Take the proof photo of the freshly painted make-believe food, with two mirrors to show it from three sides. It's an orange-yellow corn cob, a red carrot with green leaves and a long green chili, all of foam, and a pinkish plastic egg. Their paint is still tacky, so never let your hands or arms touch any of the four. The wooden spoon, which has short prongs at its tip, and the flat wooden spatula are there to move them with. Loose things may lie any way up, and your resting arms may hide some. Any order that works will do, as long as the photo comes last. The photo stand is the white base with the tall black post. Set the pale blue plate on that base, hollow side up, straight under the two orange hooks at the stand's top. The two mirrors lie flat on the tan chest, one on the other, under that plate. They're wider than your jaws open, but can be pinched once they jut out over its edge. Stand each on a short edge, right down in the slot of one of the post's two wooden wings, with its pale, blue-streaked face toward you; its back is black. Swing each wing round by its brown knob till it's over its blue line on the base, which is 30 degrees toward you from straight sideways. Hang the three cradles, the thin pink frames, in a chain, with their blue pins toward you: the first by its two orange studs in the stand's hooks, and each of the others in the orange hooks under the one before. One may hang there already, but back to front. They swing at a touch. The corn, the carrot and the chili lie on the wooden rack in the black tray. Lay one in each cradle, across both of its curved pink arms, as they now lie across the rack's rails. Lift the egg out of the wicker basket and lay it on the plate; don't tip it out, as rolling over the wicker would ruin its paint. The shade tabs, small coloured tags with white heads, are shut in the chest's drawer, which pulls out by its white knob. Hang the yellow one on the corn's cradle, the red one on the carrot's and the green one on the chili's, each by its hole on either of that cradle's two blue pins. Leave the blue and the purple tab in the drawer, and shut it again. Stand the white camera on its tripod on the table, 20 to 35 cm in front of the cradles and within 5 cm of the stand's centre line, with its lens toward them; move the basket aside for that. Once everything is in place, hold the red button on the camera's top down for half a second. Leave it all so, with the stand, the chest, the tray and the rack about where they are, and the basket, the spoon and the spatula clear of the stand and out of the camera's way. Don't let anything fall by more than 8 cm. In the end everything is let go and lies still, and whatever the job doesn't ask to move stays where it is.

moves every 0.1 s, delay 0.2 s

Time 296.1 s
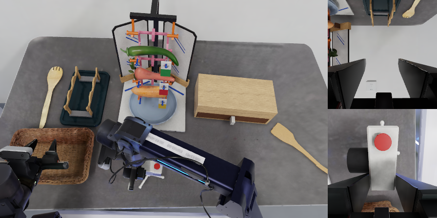C562 R485680295500600499492499400034 L424654307500542591400500500046

R496515501
R497510501
R498505500
R498502500
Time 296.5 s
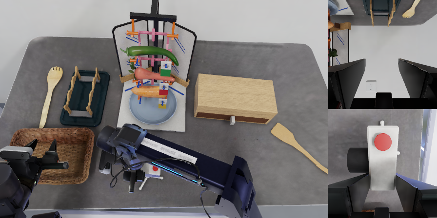C562 R485686296501600500494500400034 L424654307500542591400500500046

R497502500
R497502500
R497502500
R497502500
R498502500
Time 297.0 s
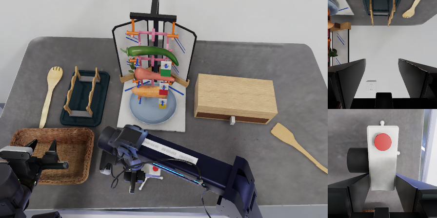C562 R485687296500600500494500400034 L424654307500542591400500500046

R498501500
R498501501500500501523
R498501501500500501523
R499501500499500500518
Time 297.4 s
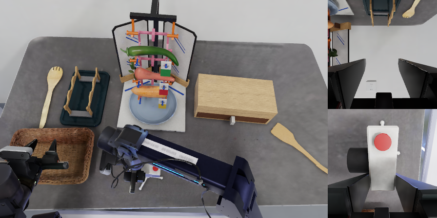C562 R485687296500600500495500400036 L424654307500542591400500500046

R503499498
R502498498
R502498499
hold
